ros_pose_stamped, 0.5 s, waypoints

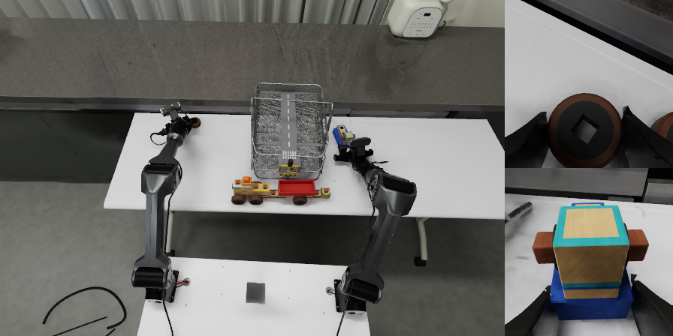R 566 -353 14, 90 20 -38, 22 -98 1, 52. L 635 367 23, 61 35 -71, 51 -86 2, 51. Camera -130 -2 938, 52 3 -85, 5 -100 -1
right_pose: {position: {x: 0.5664, y: -0.3533, z: 0.0136}, orientation: {x: -0.826, y: -0.093, z: -0.552, w: 0.059}}
right_gripper: {position: 0.0518}
left_pose: {position: {x: 0.6354, y: 0.3674, z: 0.0231}, orientation: {x: -0.890, y: -0.249, z: -0.369, w: 0.094}}
left_gripper: {position: 0.0511}

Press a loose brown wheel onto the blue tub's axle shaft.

right_pose: {position: {x: 0.5604, y: -0.3511, z: 0.0797}, orientation: {x: -0.818, y: -0.093, z: -0.566, w: 0.045}}
right_gripper: {position: 0.0381}
left_pose: {position: {x: 0.6253, y: 0.3554, z: 0.0650}, orientation: {x: -0.890, y: -0.282, z: -0.352, w: 0.063}}
left_gripper: {position: 0.0373}
